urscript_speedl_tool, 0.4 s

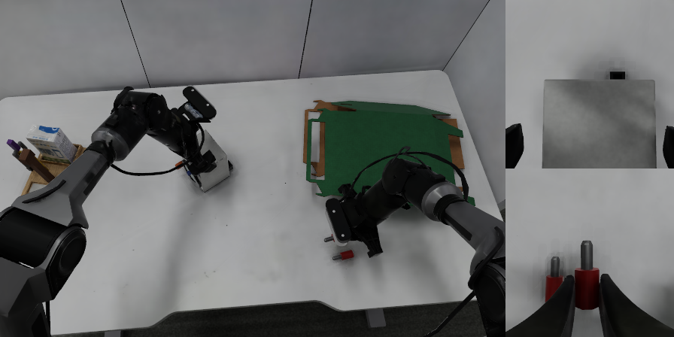R 177 779 244, -32 94 -11, -30 0 95, 15. L -120 730 417, 27 94 21, 59 0 -81, 99. Camera 845, 0 89 45, 100 0 0

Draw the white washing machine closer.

speedl(in_tool([0.000, 0.000, 0.000, 0.00, 0.00, 0.00]), a=5) # right
rq_move(255) # right
speedl(in_tool([0.001, 0.000, 0.033, 0.00, 0.00, 0.00]), a=5) # left
rq_move(1) # left
